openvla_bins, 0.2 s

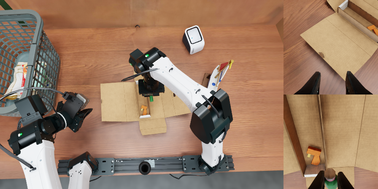R 42 2 727, 5 44 90, 100 -7 -2, 15. L -211 54 619, 44 -29 85, 78 59 -20, 27. Camera 793, 0 -33 -95

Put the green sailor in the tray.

116 131 139 118 125 123 29 128 128 128 128 128 128 73
